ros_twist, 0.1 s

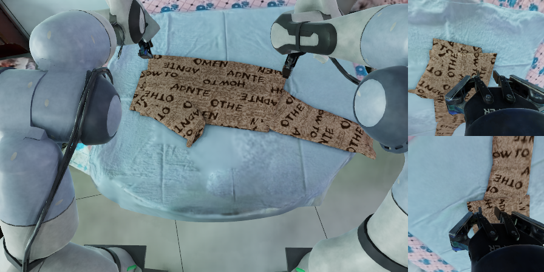R 654 -261 113, 0 1 -100, -90 44 1, 42. L 731 237 141, 21 -5 -98, 98 7 21, 43. Camera -5 -4 933, 44 4 -90, 2 -100 -4

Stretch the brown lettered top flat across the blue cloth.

right_twist: {linear: {x: 0.081, y: 0.061, z: -0.020}, angular: {x: -0.04, y: 0.00, z: 0.29}}
right_gripper: {position: 0.042}
left_twist: {linear: {x: 0.110, y: -0.035, z: -0.092}, angular: {x: 0.13, y: 0.06, z: -0.35}}
left_gripper: {position: 0.042}
